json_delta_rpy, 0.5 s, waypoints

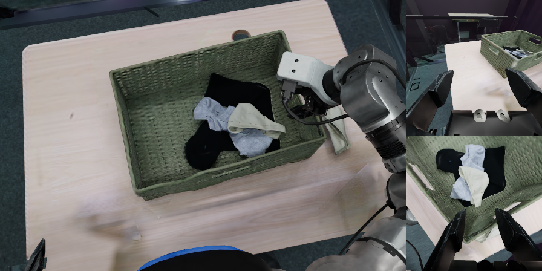R 316 -221 157, 20 33 -92, 86 -51 1, 43. L 167 279 181, 89 -38 -24, -37 -93 6, 82. Camera 83 -2 734, 33 -7 -94, -20 -98 0

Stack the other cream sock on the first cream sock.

{"right": {"position": {"x": 4.0, "y": 25.8, "z": -11.7}, "rotation": {"roll": 0.4, "pitch": 0.8, "yaw": 8.2}, "grip": 0.46}}
